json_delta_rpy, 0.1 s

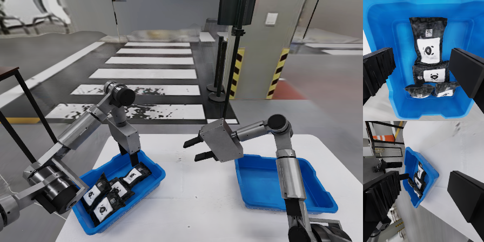R 623 -46 184, 21 77 -60, -16 -58 -80, 63. L 648 206 124, -2 0 -100, -71 -70 1, 72. Base. Camera 170 -1 651, 81 0 -59, 0 -100 1

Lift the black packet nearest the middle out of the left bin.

{"base": {"forward": 2.2, "left": 0.7, "turn_left": 0.0}}
